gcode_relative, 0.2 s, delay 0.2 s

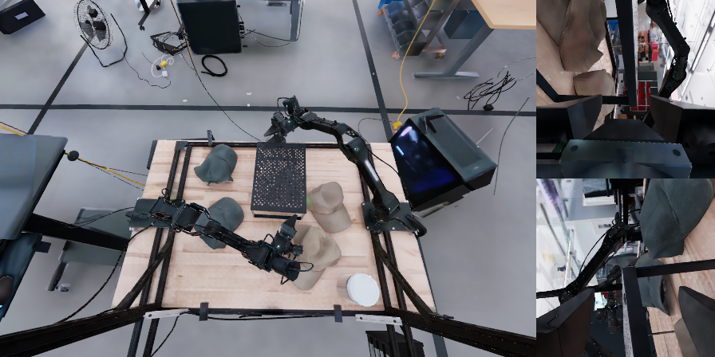R 325 31 132, -55 83 -9, 1 -11 -99, 55. L -47 -75 126, 86 -50 -10, 6 -10 99, 55. Camera -256 19 927, 43 1 -90, 1 -100 0

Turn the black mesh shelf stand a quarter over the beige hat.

T1 G91 G1 X0.2 Y1.1 Z24.3 A0.0 B-0.1 C-0.2 S56.1
T2 G91 G1 X-0.7 Y-1.3 Z26.8 A0.1 B0.0 C-0.9 S56.1
